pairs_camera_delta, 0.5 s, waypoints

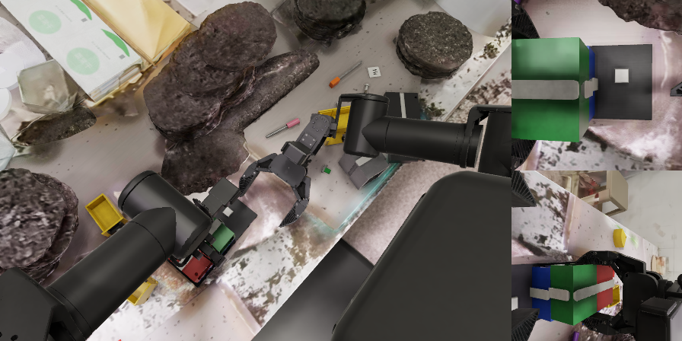R -3 101 854, -55 81 20, -79 -58 19, 107. L -124 174 873, 0 32 95, 78 60 -21, 94. Camera 946, 0 -31 -95

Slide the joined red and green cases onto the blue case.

R: position x=+0 y=+0 z=+0 rotation rx=-0.1 ry=+0.0 rz=+0.1 grip=+1 | L: position x=-4 y=-3 z=+1 rotation rx=+0.0 ry=+0.0 rz=-0.2
